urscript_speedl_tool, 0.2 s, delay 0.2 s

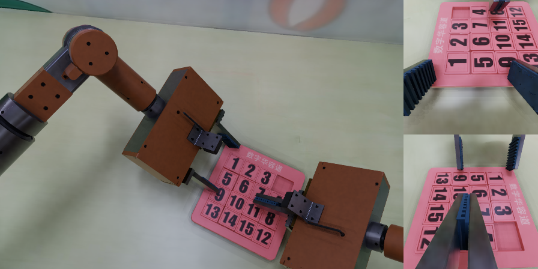R 108 512 86, -68 64 36, 46 -1 89, 0. L 40 530 155, 63 71 -31, -44 0 -90, 79. Camera 556, 1 93 37, 100 -1 0

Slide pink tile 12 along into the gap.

speedl(in_tool([-0.031, -0.050, -0.010, 0.00, -0.01, -0.01]), a=5) # right
rq_move(255) # right
speedl(in_tool([0.000, 0.000, 0.000, 0.00, 0.00, 0.00]), a=5) # left
rq_move(26) # left
